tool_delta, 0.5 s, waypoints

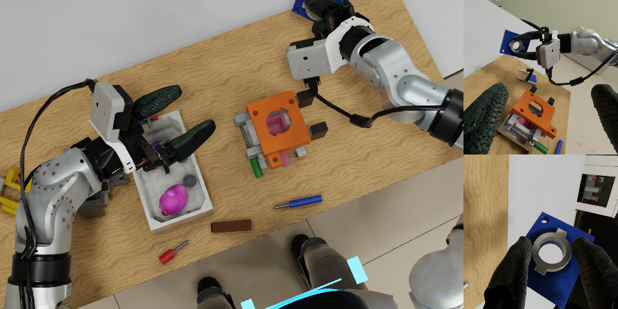R 123 767 421, -41 56 72, -30 -83 48, 35. L -54 684 241, 82 12 56, 55 -44 -71, 73. Camera 951, 0 97 26, 100 0 0

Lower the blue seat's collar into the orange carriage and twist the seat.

R527553481472508459465 L508503498500502502501
